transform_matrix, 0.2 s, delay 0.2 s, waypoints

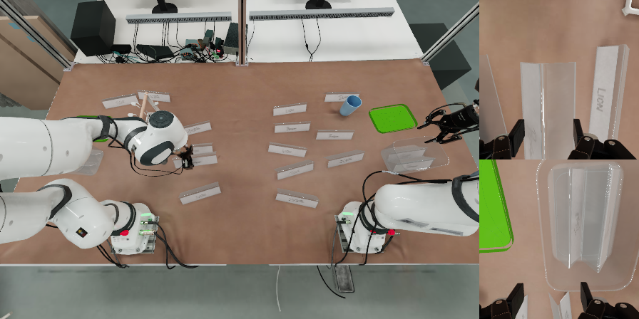R 343 -808 178, -3 32 -95, -99 -13 -1, 69. L 255 256 116, 0 1 -100, 99 13 0, 61. Camera -53 22 936, 35 1 -94, -1 -100 -1
right matrix: 0.124 -0.992 -0.030 0.343 -0.939 -0.127 0.320 -0.808 -0.321 -0.011 -0.947 0.178; gripper: 0.069
left matrix: -0.129 0.992 0.004 0.255 0.992 0.129 0.006 0.256 0.005 0.005 -1.000 0.116; gripper: 0.061

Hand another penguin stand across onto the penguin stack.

right matrix: 0.133 -0.990 -0.045 0.376 -0.948 -0.140 0.287 -0.745 -0.290 0.005 -0.957 0.189; gripper: 0.070
left matrix: -0.088 0.996 -0.002 0.288 0.996 0.088 0.006 0.225 0.006 -0.002 -1.000 0.164; gripper: 0.020
